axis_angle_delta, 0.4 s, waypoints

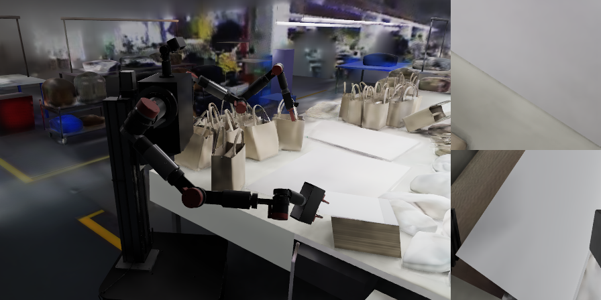R 661 -252 154, 61 59 -52, 37 37 85, 54. L 595 468 339, 32 -2 -95, -2 -100 2, 70. Camera 397 -1435 821, -9 93 -34, 99 10 0

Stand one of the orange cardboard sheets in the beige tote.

right position: 0.0 0.0 0.0; rotation: 0.96 -0.23 0.13 0.2; gripper: 4.9
left position: 0.0 0.0 0.0
